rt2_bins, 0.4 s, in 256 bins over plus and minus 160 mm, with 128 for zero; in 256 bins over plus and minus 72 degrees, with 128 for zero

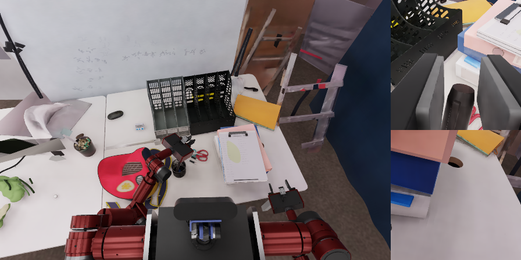R 291 -438 161, 94 0 -35, 11 -95 30, 78. L 513 34 281, 63 -67 -41, -74 -67 -3, 18. Camera -82 33 1311, 54 -2 -84, -3 -100 1

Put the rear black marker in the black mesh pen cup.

0 128 128 128 128 128 128 2 107 149 105 105 132 145 236
